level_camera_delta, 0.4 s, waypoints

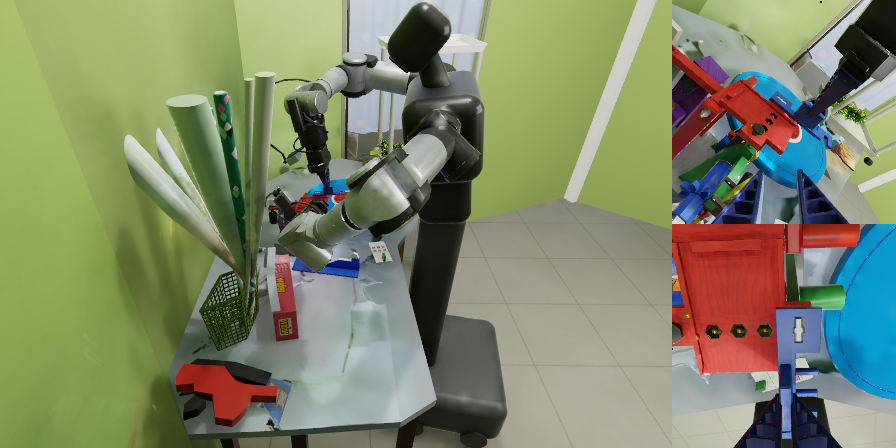R -29 650 1159, 15 99 -4, 19 1 98, 8. L -70 632 1003, -2 21 98, 69 -70 16, 23. Camera 886, 0 57 82, 100 0 0

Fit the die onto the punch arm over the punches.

R501508500500500500492 L500500500500500500501
